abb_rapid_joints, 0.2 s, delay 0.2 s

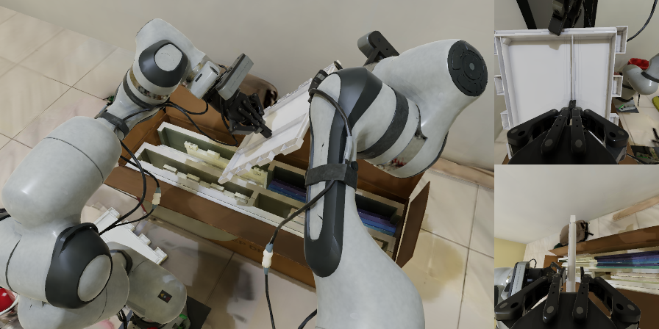R joints 3 -33 6 -111 33 108 14, 438 -18 747, 39 53 -75, 1 -82 -57, 36. L joints -4 -28 12 -124 -48 91 98, 406 87 632, 3 -82 -57, -100 -4 0, 3. Camera -109 -115 1282, 52 25 -82, 44 -90 0
T_ROB_R: MoveAbsJ [3.4,-32.8,5.9,-110.9,32.7,107.6,13.5], vmax, fine, tool0;
T_ROB_R: g_MoveTo 35.5;
T_ROB_L: MoveAbsJ [-4.0,-28.3,12.5,-124.4,-48.4,90.9,97.7], vmax, fine, tool0;
T_ROB_L: g_MoveTo 3.1;

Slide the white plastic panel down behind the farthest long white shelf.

T_ROB_R: MoveAbsJ [3.7,-31.7,6.4,-110.4,33.1,109.0,12.7], vmax, fine, tool0;
T_ROB_R: g_MoveTo 32.4;
T_ROB_L: g_MoveTo 0.0;
